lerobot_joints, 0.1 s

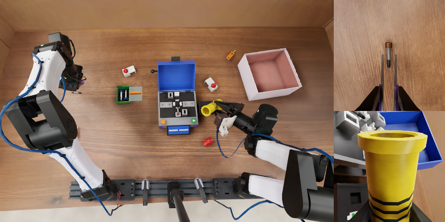R joints -10 86 14 41 -53 -81, 303 -167 94, 65 70 -30, 58 -20 79, 34. L joints 14 122 99 -61 -15 -66, 407 404 82, 3 26 -96, 99 -13 -1, 19. Camera 63 31 787, 31 -1 -95, -1 -100 0
{"right_j1.pos": -9.7, "right_j2.pos": 85.7, "right_j3.pos": 13.9, "right_j4.pos": 41.2, "right_j5.pos": -53.2, "right_j6.pos": -81.4, "right_grip.pos": 36, "left_j1.pos": 14.5, "left_j2.pos": 122.3, "left_j3.pos": 99.4, "left_j4.pos": -61.4, "left_j5.pos": -15.0, "left_j6.pos": -66.2, "left_grip.pos": 19}

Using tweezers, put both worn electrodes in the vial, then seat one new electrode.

{"right_j1.pos": -9.7, "right_j2.pos": 85.7, "right_j3.pos": 13.9, "right_j4.pos": 41.2, "right_j5.pos": -53.2, "right_j6.pos": -81.4, "right_grip.pos": 23, "left_j1.pos": 14.2, "left_j2.pos": 122.6, "left_j3.pos": 99.2, "left_j4.pos": -61.3, "left_j5.pos": -15.1, "left_j6.pos": -66.5, "left_grip.pos": 19}
